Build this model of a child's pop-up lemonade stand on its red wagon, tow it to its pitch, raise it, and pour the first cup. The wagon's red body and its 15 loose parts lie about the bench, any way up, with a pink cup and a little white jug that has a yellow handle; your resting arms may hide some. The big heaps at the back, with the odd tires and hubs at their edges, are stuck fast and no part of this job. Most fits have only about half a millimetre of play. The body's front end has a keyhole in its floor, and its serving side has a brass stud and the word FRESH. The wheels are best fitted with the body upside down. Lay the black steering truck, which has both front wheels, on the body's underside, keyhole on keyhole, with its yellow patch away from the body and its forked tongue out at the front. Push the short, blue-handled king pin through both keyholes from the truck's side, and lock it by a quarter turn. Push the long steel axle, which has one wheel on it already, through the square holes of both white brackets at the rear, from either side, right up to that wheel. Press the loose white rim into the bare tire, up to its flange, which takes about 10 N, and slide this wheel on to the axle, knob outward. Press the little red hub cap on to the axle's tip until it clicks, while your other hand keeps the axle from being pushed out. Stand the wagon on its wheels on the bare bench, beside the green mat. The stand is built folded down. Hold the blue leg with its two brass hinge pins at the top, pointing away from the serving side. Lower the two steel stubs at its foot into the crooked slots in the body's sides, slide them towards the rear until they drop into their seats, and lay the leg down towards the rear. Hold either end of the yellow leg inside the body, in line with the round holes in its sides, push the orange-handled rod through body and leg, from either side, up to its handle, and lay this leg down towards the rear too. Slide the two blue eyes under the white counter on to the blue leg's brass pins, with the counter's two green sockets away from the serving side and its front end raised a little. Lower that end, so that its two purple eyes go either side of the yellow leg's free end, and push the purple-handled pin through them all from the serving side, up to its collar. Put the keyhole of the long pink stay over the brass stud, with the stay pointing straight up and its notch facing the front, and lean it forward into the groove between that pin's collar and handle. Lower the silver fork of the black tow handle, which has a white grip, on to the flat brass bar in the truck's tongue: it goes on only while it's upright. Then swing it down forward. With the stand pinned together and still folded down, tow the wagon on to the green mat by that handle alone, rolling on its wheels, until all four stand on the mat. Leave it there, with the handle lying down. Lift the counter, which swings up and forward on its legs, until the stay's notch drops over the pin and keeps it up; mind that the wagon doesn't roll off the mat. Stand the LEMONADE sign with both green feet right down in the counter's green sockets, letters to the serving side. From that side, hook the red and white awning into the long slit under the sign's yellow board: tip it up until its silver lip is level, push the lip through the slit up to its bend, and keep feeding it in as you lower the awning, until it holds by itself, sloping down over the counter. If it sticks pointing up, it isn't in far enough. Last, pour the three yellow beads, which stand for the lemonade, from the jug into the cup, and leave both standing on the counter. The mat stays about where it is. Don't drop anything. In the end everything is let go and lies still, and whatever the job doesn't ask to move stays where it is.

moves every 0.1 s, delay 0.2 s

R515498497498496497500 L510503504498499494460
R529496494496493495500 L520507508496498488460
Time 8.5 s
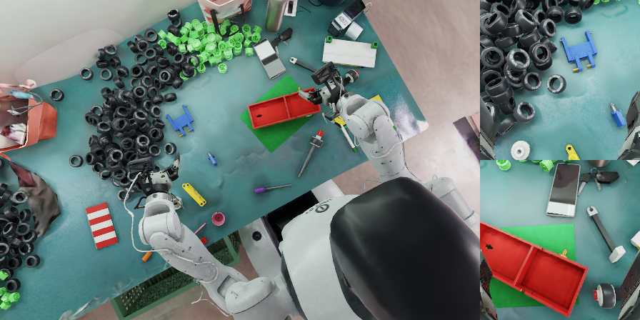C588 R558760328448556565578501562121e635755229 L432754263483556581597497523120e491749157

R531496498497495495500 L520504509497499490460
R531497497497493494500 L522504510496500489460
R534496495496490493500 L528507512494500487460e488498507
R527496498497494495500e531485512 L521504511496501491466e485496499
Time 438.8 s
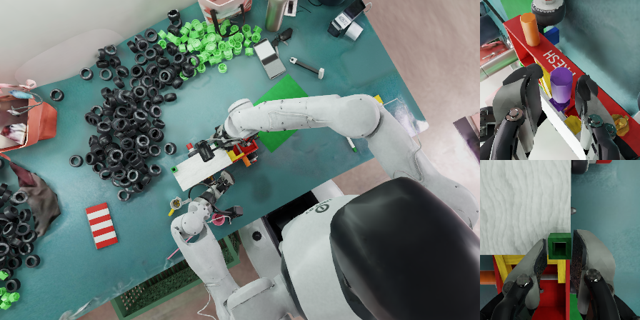C588 R477787274459588475450501587031e573693283 L489793246550561562445577469028e497745140

hold
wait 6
R508485505 L491488488500501502500
R517471510500501500500 L481475477501501503500
R524476520501504500505 L482474483503501508522
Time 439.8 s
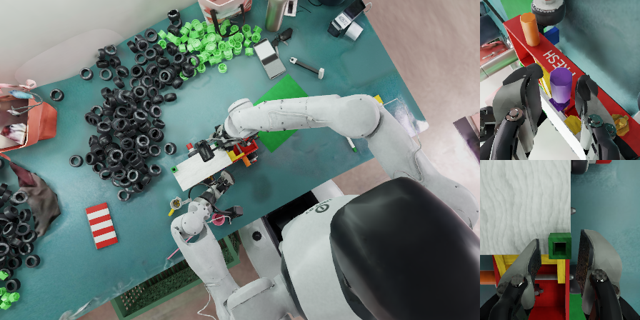C588 R479785273459588475450502587033e575691285 L488791245550560562445577469028e497744138

R528489522501506499505 L490480492504502512522
R530498520500506498500 L495481496504503511514
R530500520500507498500e529500514 L496483497505503511500
R531502521501508497500e531502513 L497485499505503512500
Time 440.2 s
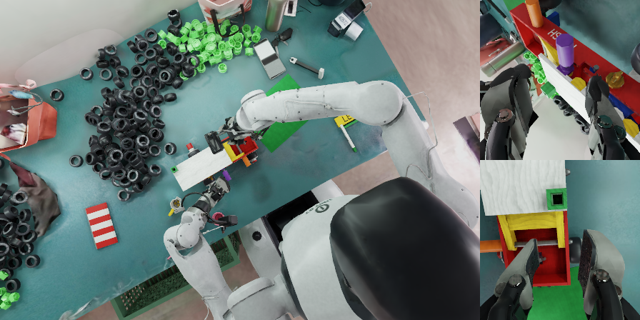C588 R489779281458588478456502590038e585685291 L482782240543564564434571474049e497741132

R531503519500507498500 L499485499505503512500
R530503518499508498500 L499485500506503512500
R531503521500509498500 L499486500506503511500
R531502521501509498500 L499486500506502511500
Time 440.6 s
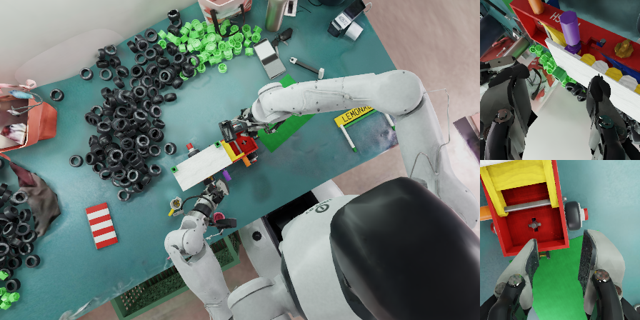C588 R502781290458589483467503594038e596685296 L481777240534565568422560482049e498739128

R531503520501509498500 L499487500506502511500
R531503520500509498500e530504505 L500487500506503511500e504492490
R531503520500509498500e531505504 L499487500506502511500
R531503520500510498500 L499487500506502511500
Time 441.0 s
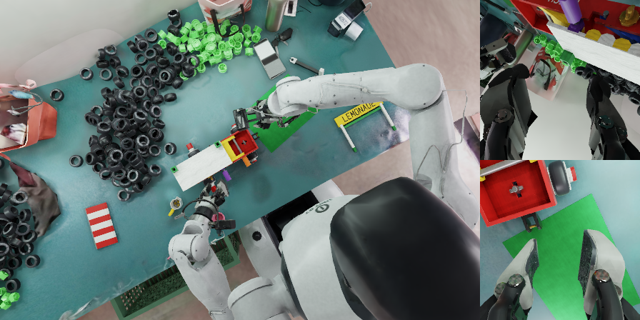C588 R514782298459591489480502598038e607684298 L480771240526563573412547490049e501736125

R531503519500509498500 L500487500506503510500
R531503520500509499500 L499487500507503510500
R531503520500509499500 L499487500507502510500
R531503521501509499500 L500488500506502510500
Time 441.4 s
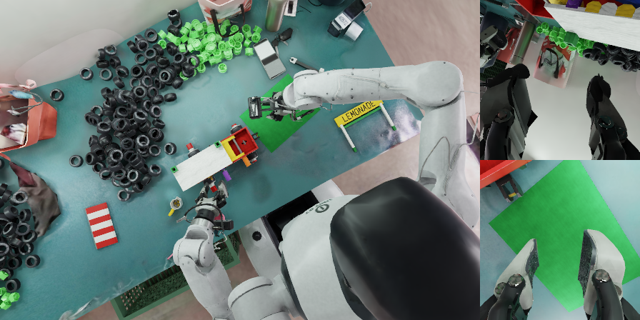C588 R527784306460591495494503600038e618685299 L479766240519560578406533497049e504734121

R530502521501510499500e528506497 L500488500507502510500
R530502520500510499500e529508496 L499488500507502510500
R530504519500510499500 L499488499507503510500
R531504519500509499500 L499487500507503510500
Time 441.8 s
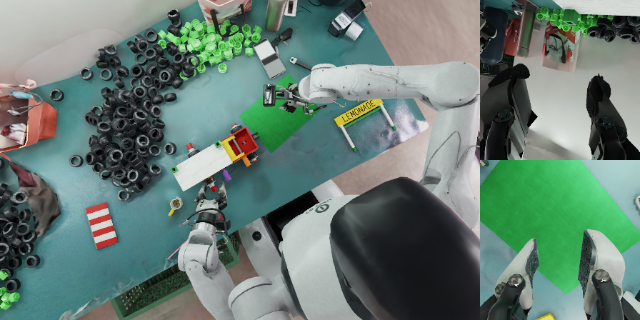C588 R539785315461592501508502600038e629686297 L478762240512554583402518503049e509732119

R531504519500509500500 L499489500507502510500
R531503521501509500500 L500488500508502510500
R531503520501509499500 L500489500507503509500
R531502520501510500500 L499489500507503509500e501492493
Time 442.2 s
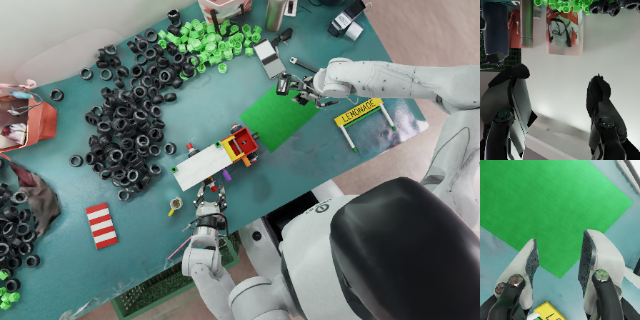C588 R551787323462592506521502598038e638687295 L477757240508546589400502508049e513729117

R531502521501510500500e523507491 L498488500508503510500e498491492
R531503521501510500500e521508490 L499490499507503509500
R530504520500509501500 L499492500507503509500
R531504520500508500500 L498493500507503509500
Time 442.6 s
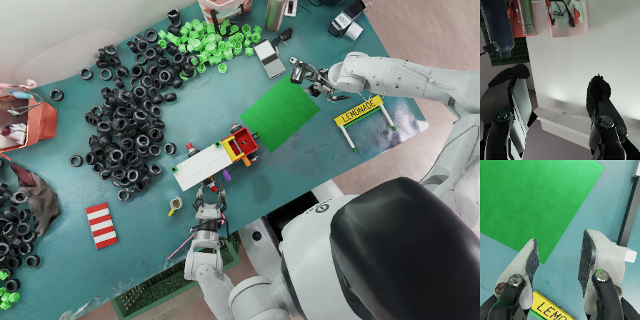C588 R564788331463592513534500594038e647688292 L476752241506536593402487512049e515727115

R531503520501508500500 L498493500507503509500e492491492
R530504519500508500500 L498495500507503509500e489490491
R528504517500507500500 L500498499506504508500
R523504514500506500500e511506493 L499499499505503506500
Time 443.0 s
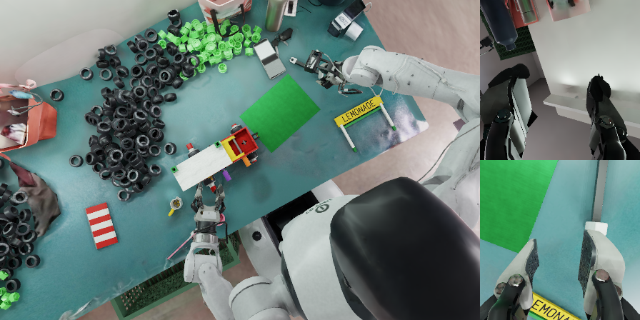C588 R576789339464592517544500590038e652690289 L475748241506526596405472514049e514725113

R519503511500504500500e509506494 L499499500503502505500
R513502507500503501500 L499499500502501504500
R506501504 L498498501506503508500
L497498501510505512500
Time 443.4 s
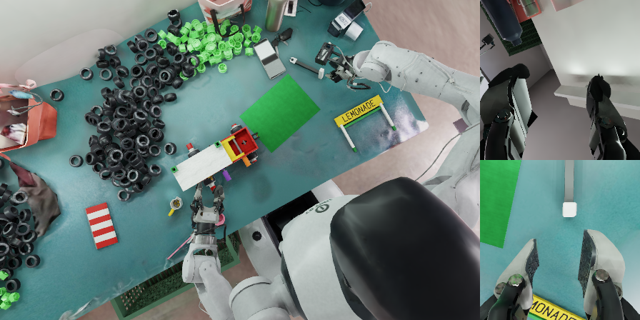C588 R584790344465592520550500587038e656691287 L475748241507521597408463515049e511724112

L496500501511506513500
L495500501511506513500
L495501501510507514500
L495501501510507514500
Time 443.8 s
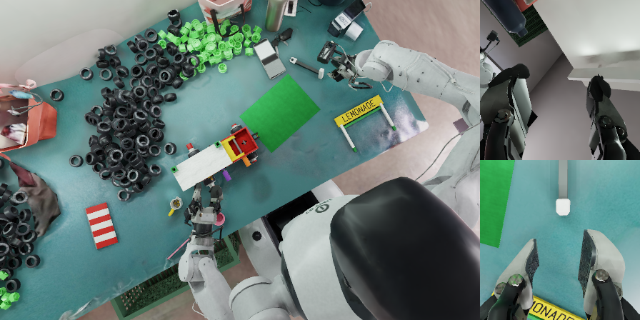C588 R584790344465592520551500586038e656691286 L473746241513507599418444514049e507725113

L495500501511507514500
L495501501511507513500
L494501502510507513500
L494501502509508514500
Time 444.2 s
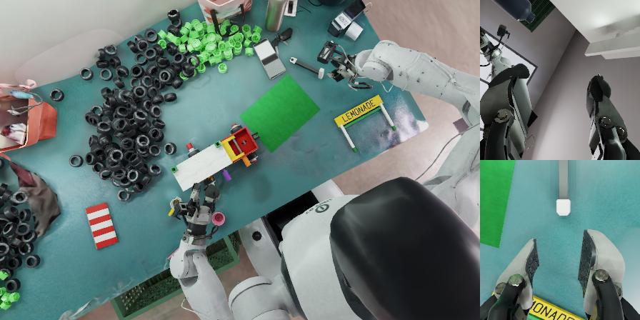C588 R584790344465591520551500586038e656691286 L472746241523494597433426512049e499727116

L495500502509508515500
L494500502510508514500
L496500501506505508500
L497500502
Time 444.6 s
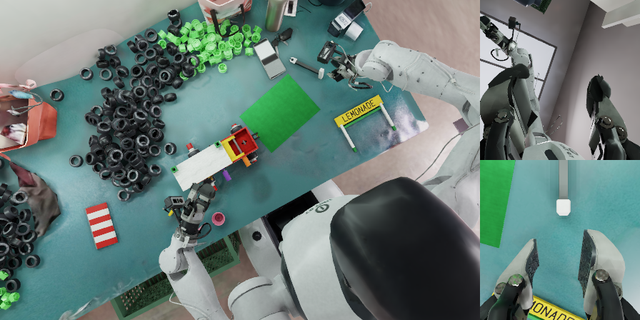C588 R584790344465591520551500586038e656691286 L470746241537487592451413507049e492730120

hold
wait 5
L499500500504503506500
L497500500508507512500
L494500501508509514500
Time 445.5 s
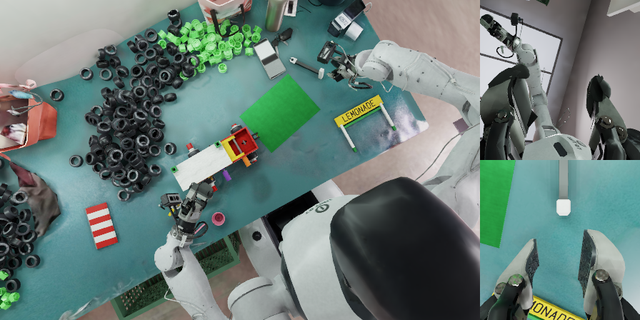C588 R584790344465591520551500586038e656691286 L469746241539486591455411506049e489731123

L493500501508509515500
L494500501508509515500
L494500501507509514500
L494499501507509514500e472492513
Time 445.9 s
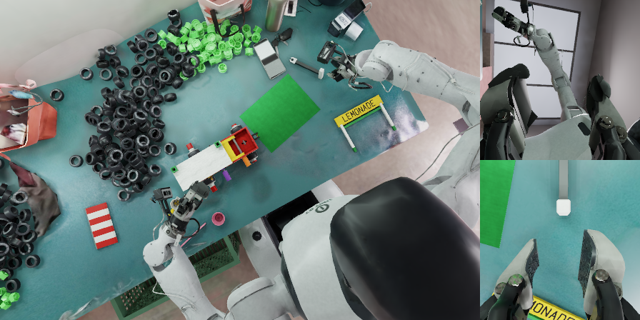C588 R584790344465591520551500586038e656691286 L468746241554485583475403499049e481732129

L493499501507509515500e469488512
L495501500506509516500
L495501501506509515500
L494500501505509515500e474485514
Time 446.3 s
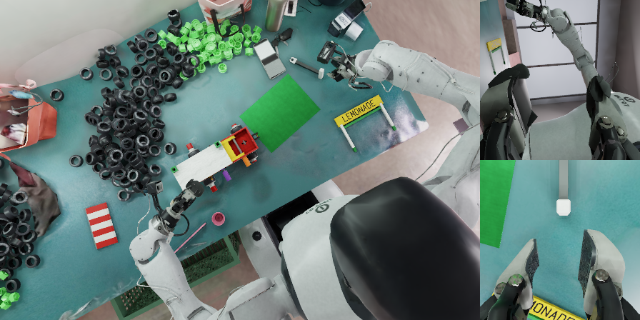C588 R584790344465591520551500586038e656691286 L466746241569491572499401489049e469729135

L493500501505509516500e471480512
L494501500504510516500
L495501501503510516500
L494499501504509516500
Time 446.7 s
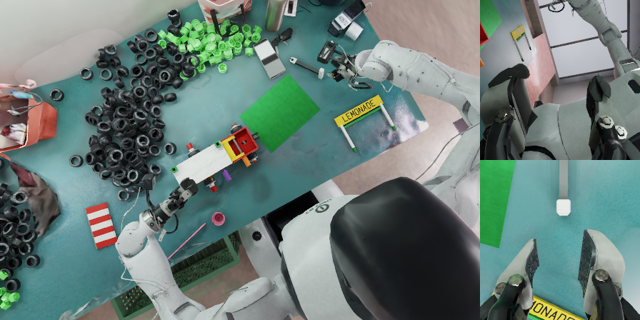C588 R584790344465591520551500586038e656691286 L464747241579503561519404481049e459723140

L494500500503510516500e475470509
L495501500502510517500e478472509
L494501500501509517500
L495500500501509517500
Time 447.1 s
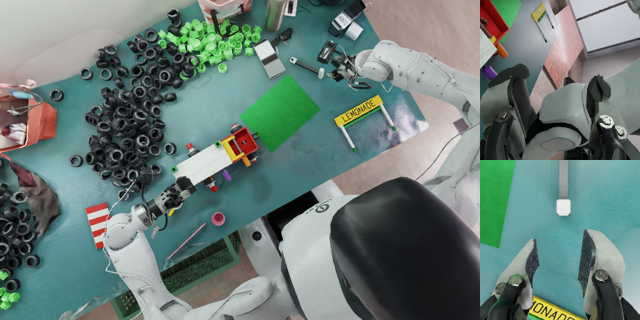C588 R584790344465591520551500586038e656691286 L461747241584521551539412472049e451715145

L496499501502509517500
L495498501501509517500
L495498500500508517500
L495498500500508517500
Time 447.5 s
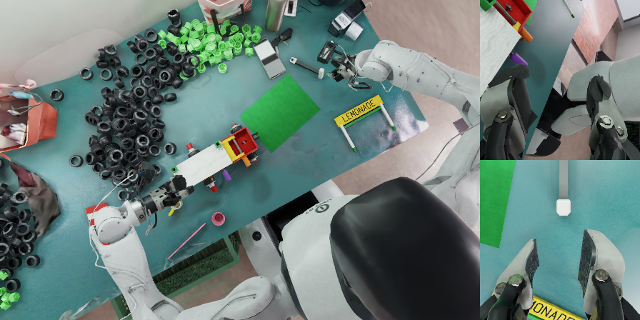C588 R584790344465591520551500586038e656691286 L459748241582541540555424465049e446708148

L496498501500508517500e492481504
L496499501499508518500e492480504
L495499500498508518500
L496498501498507517500
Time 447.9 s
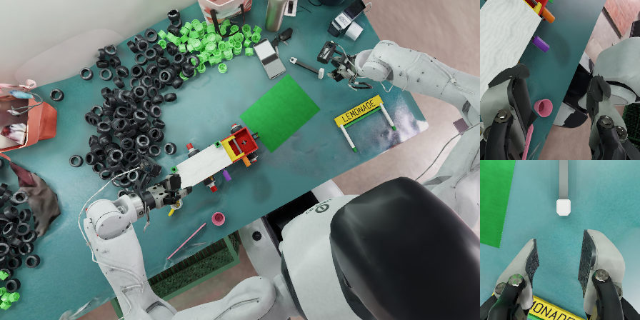C588 R584790344465591520551500586038e656691286 L456749240572562531569440459049e444702149

L495498501498507517500
L495498501497507517500e495485504
L496498501497506517500e495484505
L495499500496505518500
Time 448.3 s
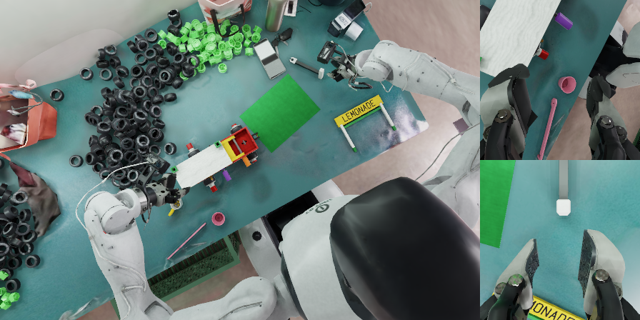C588 R584790344465591520551500586038e656691286 L453749240556580522578457454049e442698151

L495500501496505518500
L495503501496505517500
L494504501495505518500
L493507500494504517500
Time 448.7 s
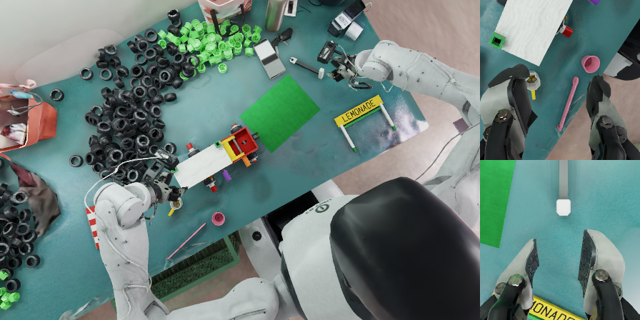C588 R584790344465591520551500586038e656691286 L450750240534593513584476451049e440694154

L494507501495503514500
L496506501496503510500
L497505501497502508500
L497505501497501507500
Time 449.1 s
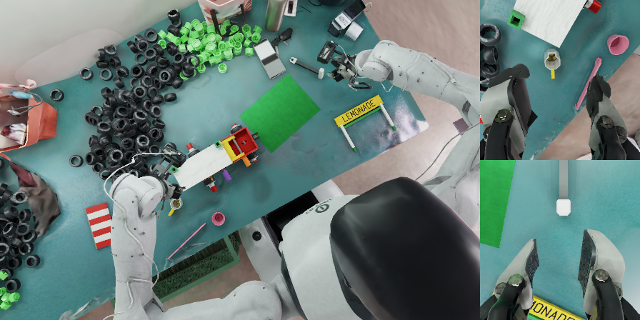C588 R584790344465591520551500586038e656691286 L446753240514599505586491449049e439690158

L498505500497502506500
L498505500497502506500
L497505501498501507500
L499503501498501505500
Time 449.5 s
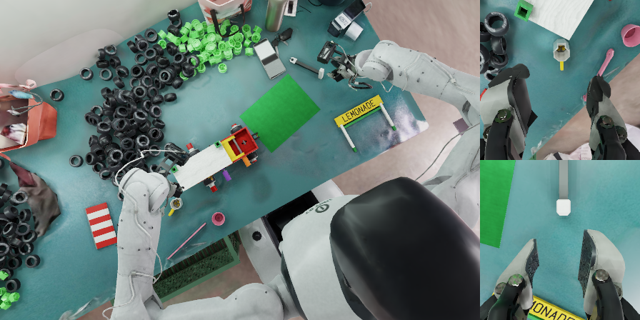C588 R584790344465591520551500586038e656691286 L444755240504600501586497448049e438688161

L502501500
hold
hold
hold
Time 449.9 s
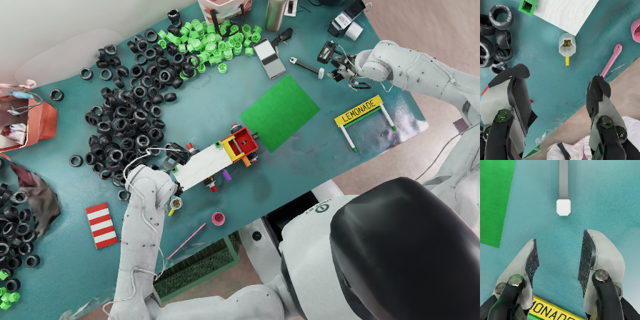C588 R584790344465591520551500586038e656691287 L444756240499600499585500448049e438687162

R495512503500500499500
R491522507500500498500
R491524506
R495518503499500498500
R497515502
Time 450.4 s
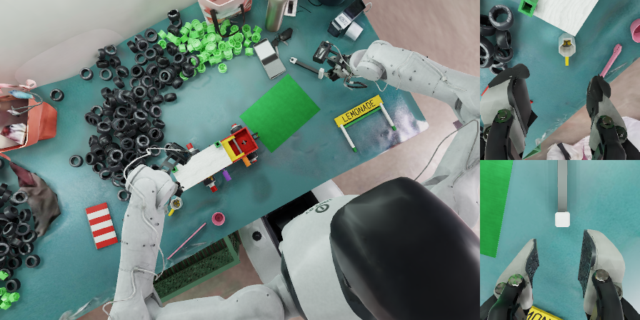C588 R581796347466592520551500586038e651693289 L444756240500600499585500448049e438687162

R497514502
R498513501
R498511500
R499509500
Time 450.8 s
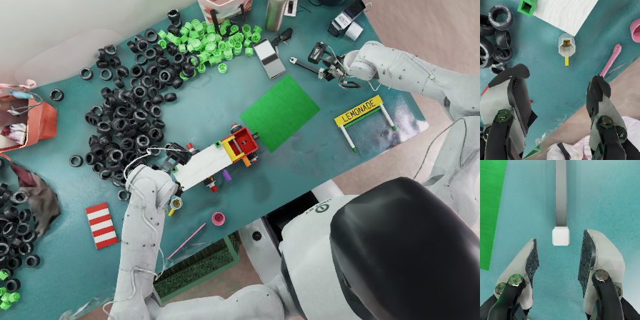C588 R579801348467592520550500586038e646696291 L444756240500600499585500448049e438687162

R499507500
R499507501
R499507501
R499507500
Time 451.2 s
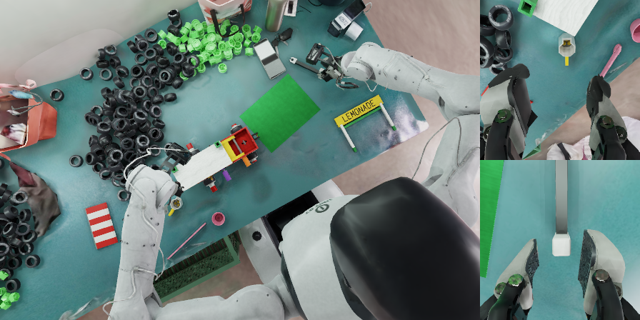C588 R578804349467592520550500586038e644697292 L444756240500600499585500448049e438687162

R500505500500500499462
R501502499500500499462
R501501500500500500477
R501501499500500500484
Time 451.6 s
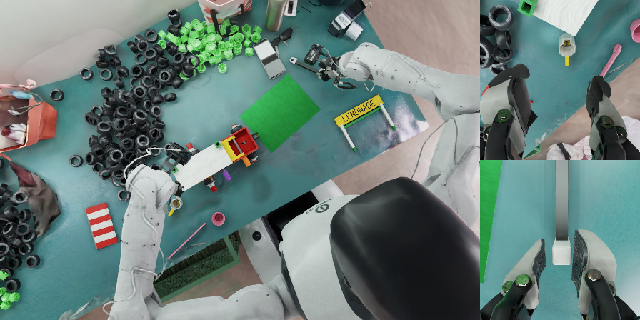C588 R578806349467592520550499586017e643698293 L444756240500600499585500448049e438687162

R502501500500500500484
R502501500500500500484
R502501500
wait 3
R500488499500499499490 L509503512502502497486
R499475498501498499490 L519505524504505495486
R495464502502498501490 L522506528504506494491
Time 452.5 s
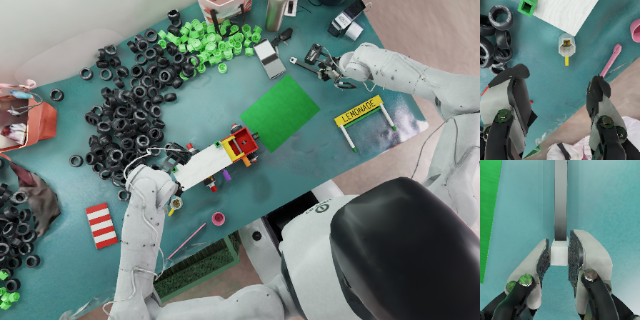C588 R579805348468593519550500587017e644697292 L445757242501600500585499447045e438688164

R491462501504494501490 L521505528505506493500
R488463499507491501490 L522505528506506492500e500497517
R487464497507490501490 L521506527506506492500e500496518
R488465496507489500490 L519505527506507494500
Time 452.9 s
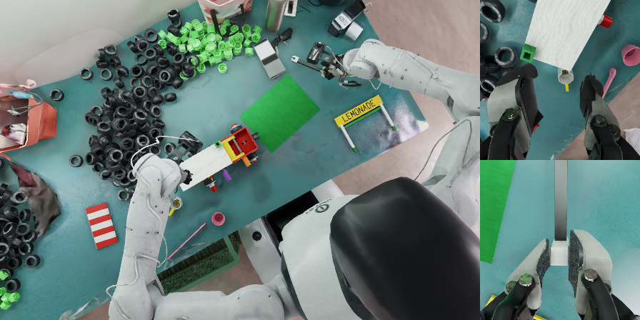C588 R577794347467592521544496590017e648693291 L454758253510599506580495440037e438690170

R488465496508489500490e513494493 L520505528506507493500
R488466496507489501490e513496493 L521506527506506493500
R487466496507489501490 L520506527506506493500
R487465497508490500490 L521506527507507493500
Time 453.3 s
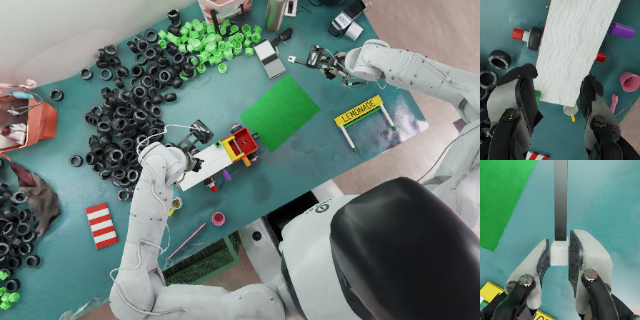C588 R573780344464590524527485595017e654688288 L465761265523596514571493430037e439691178

R487465496508490500490 L520506527507506493500
R487468496508489500490 L521506526507506493500
R487471496508489500490 L521506527508506493500
R487473496508490499490 L521506527507506493500
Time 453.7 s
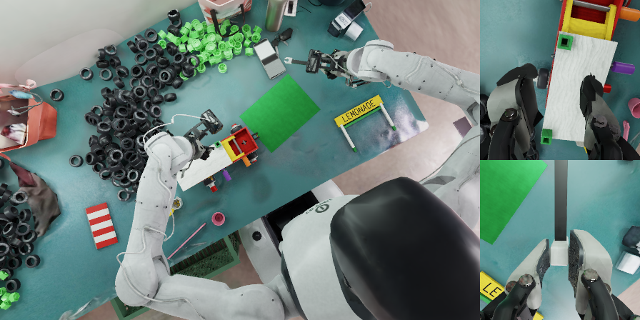C588 R569768342462588528512475596017e657686286 L474763277535591521563494423037e441695185

R486482494508490499490 L521506527507505494500
R484490493508490499490 L522506528508505494500
R484495492508490499490 L522506527508505493500
R484496492508489499490e498505501 L521507527507505494500
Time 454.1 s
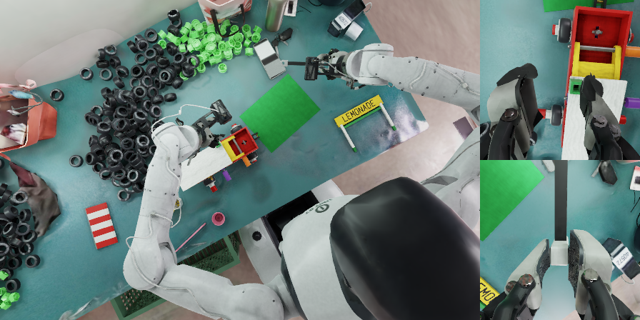C588 R565762340460586532498464593017e657685286 L484764288545585528555499417037e444700193

R485497491508489499490e498505501 L521507527506504495500
R485498490507490499490 L522506527506504495500
R482498489509488497490 L512504515503502497500
R479498487511486496490 L502502504
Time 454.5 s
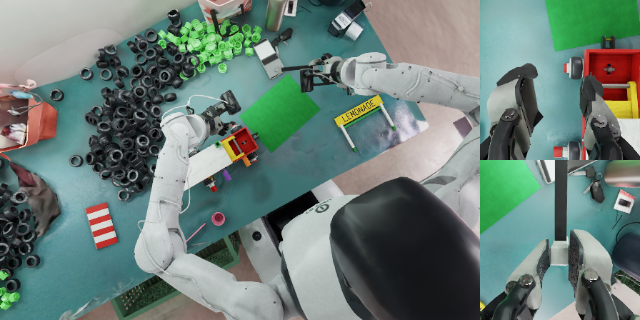C588 R559762337457583536483454587017e656686287 L493766300553578533549504413037e448705199

R478499485512485497490 L497501500e497490501
R478499485512485497490 Le496488501
R479499485511486496490 L496501500
R478498485512486495490 L498500500
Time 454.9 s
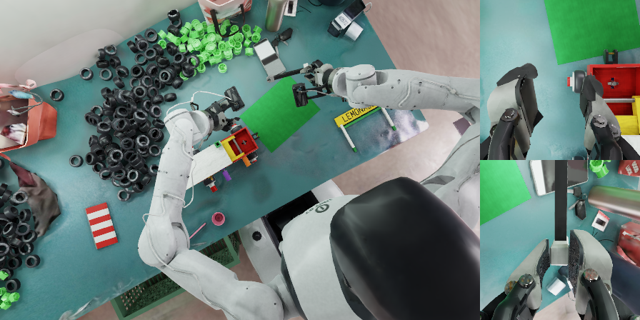C588 R552761333454579541466442574017e653686288 L495767301555577533549503413037e450705202

R479499486513486495490
R479499485512486495490e487505506
R480500485512487495490e486506507 Le497489502
R478499485512487495490 Le497488502
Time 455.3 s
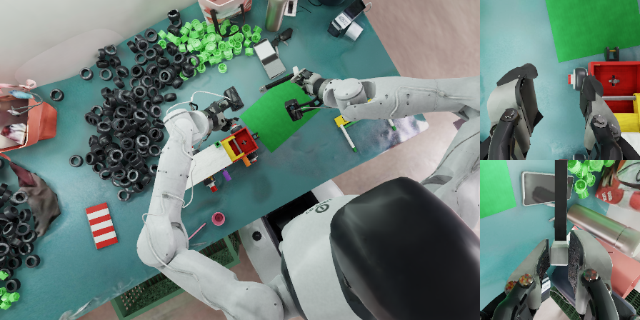C588 R544761327451574546446433551017e647686292 L494767301554577533549503413037e449703202

R478499485513487494490 L498500500
R479498486513487494490
R479499485513487494490
R480498486513488494490
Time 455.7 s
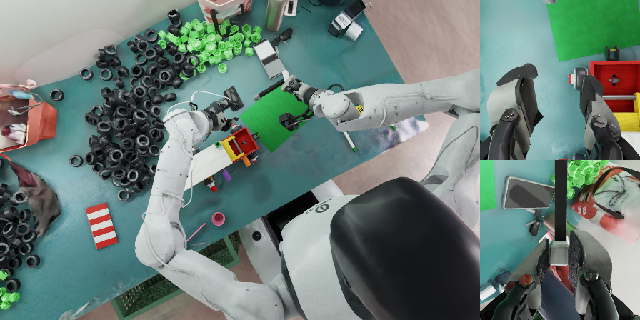C588 R535761322448570550433431526017e640686295 L494767301554577533549503413037e449701203

R479498486513488493490 Le498490502
R479498487514488493490 Le498489502
R478497487514489494490e475504505 L498501500
R479497488514489493490e475504504
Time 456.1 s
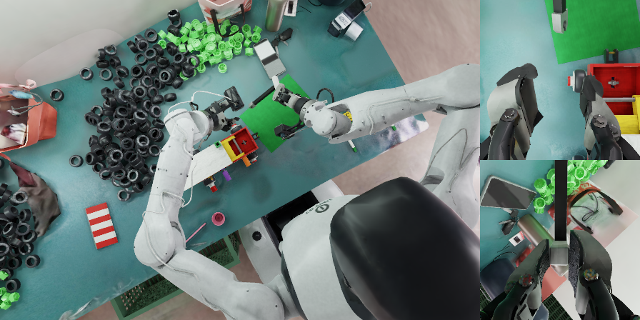C588 R528761316446565554423436500017e631686297 L494767301554577533549503413037e449700203

R479499486514489493490
R479498487514490493490
R477504484514490493490 Le498490502
R475507484513491494490 Le498489502
